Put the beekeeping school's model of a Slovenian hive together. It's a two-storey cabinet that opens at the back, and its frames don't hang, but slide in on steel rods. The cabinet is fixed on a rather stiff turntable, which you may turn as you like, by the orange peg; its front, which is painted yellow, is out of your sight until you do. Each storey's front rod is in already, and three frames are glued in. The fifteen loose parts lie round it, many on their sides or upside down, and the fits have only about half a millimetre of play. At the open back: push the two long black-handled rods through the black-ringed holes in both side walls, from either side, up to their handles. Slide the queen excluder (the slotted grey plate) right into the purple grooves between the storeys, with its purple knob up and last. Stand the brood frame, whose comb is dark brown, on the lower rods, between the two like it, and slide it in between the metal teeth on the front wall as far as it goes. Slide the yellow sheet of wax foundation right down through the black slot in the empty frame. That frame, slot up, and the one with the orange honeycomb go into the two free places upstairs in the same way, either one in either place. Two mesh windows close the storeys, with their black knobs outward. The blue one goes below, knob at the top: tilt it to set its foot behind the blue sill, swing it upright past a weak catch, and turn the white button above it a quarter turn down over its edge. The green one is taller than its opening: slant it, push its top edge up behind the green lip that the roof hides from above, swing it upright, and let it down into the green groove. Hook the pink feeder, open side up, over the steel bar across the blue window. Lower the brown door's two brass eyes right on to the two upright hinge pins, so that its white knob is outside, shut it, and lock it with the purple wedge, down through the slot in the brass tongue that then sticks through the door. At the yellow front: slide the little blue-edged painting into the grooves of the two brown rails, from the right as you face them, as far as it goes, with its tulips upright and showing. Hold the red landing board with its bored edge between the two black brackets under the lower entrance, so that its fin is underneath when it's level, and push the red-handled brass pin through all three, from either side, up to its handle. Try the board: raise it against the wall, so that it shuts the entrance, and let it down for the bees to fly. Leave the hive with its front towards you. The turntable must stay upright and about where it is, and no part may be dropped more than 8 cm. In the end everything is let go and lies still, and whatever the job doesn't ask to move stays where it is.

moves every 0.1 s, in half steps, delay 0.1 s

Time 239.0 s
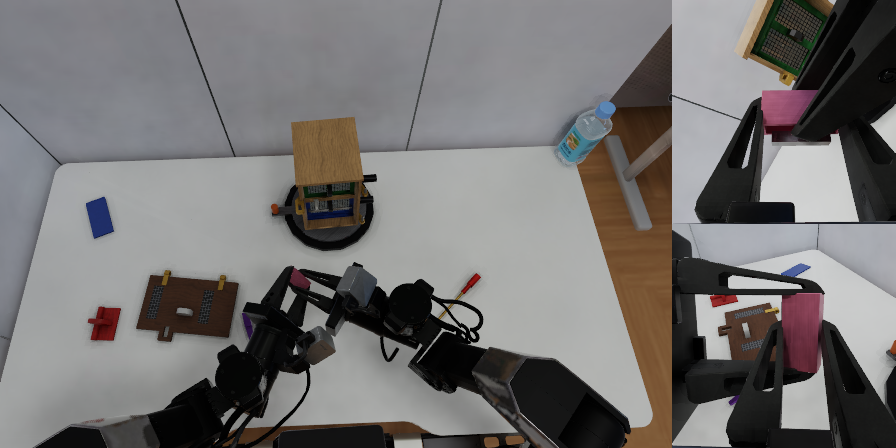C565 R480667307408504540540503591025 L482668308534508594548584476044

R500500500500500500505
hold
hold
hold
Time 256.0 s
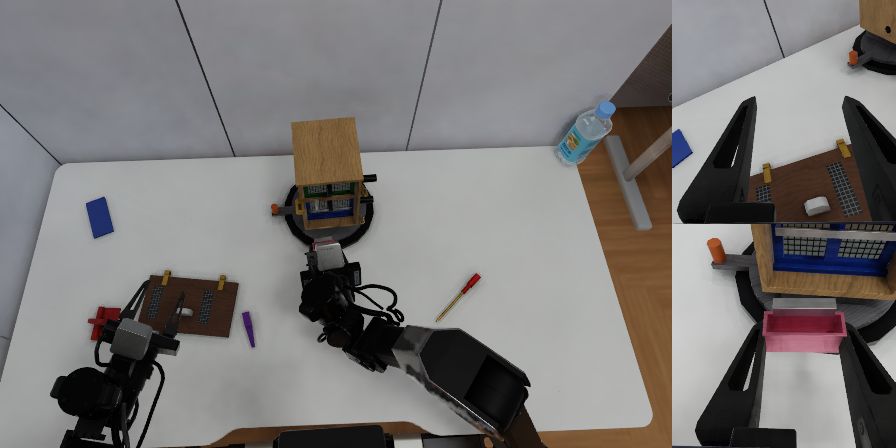C565 R491699337485536592599501516044 L428674305523510597592529475055

R518492531500510500490
R513496523500508500490
R507498520
R503498518
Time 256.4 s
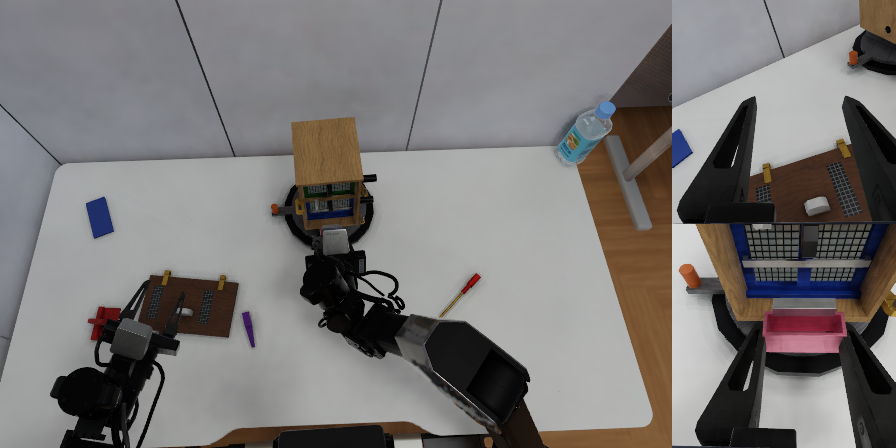C565 R493698341490536593599501511044 L428674305523510597592529475055

R501500518
R501500518
R501500518
R501500518
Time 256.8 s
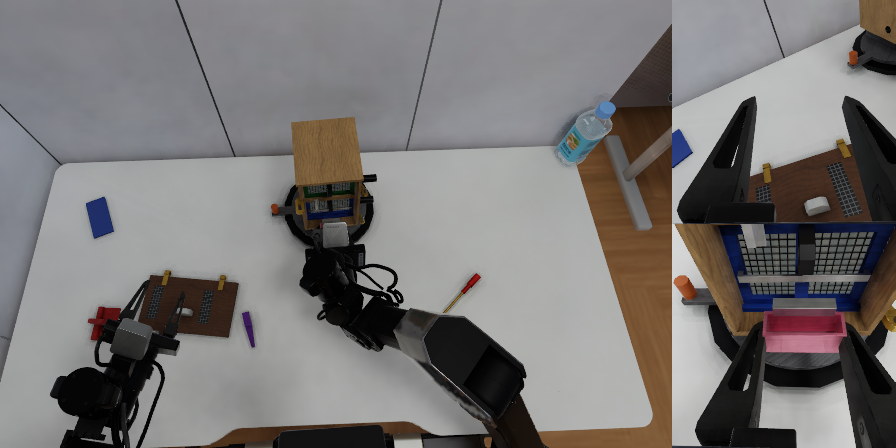C565 R493698344490536593599501510044 L428674305523510597592529475055

R501500510
R500500504
hold
hold
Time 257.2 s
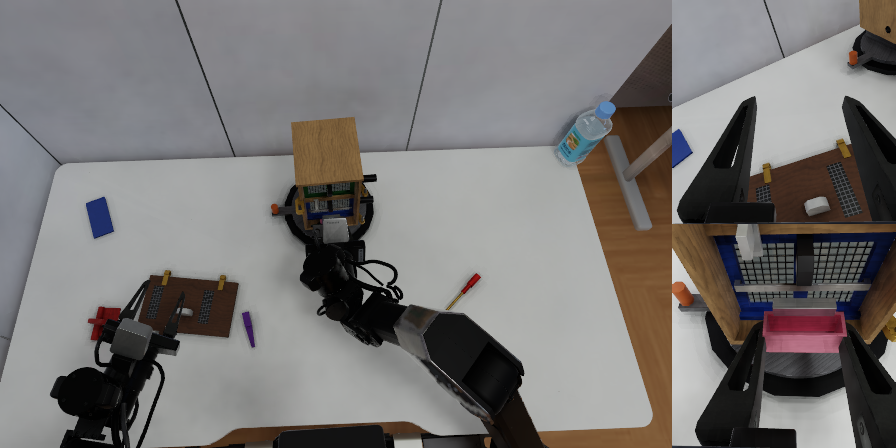C565 R493698346491536593600501510044 L428674305523510597592529475055

R500500506
R499498512502498500490
R499498516504498500490
R501498516
R499498514
